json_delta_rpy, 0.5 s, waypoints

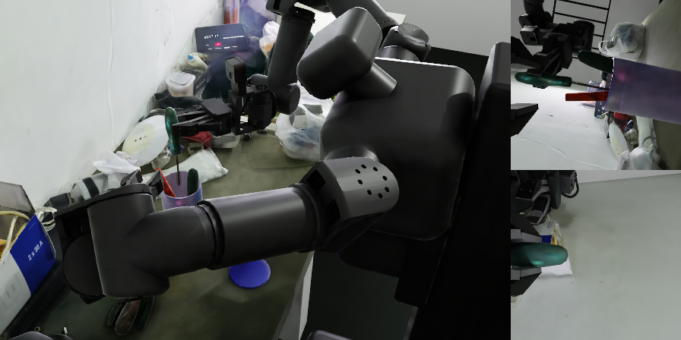R 422 -53 292, 64 76 9, 77 -63 -10, 28. L 418 82 254, 10 -99 -11, 97 12 -19, 40. Camera -90 791 996, 28 -71 -65, -93 -36 0

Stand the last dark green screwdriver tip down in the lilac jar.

{"right": {"position": {"x": -2.0, "y": 3.0, "z": -63.8}, "rotation": {"roll": -0.2, "pitch": 0.2, "yaw": -0.1}, "grip": 0.00}, "left": {"position": {"x": 0.1, "y": 0.0, "z": 0.0}, "rotation": {"roll": 0.0, "pitch": 0.1, "yaw": 0.0}, "grip": 0.38}}
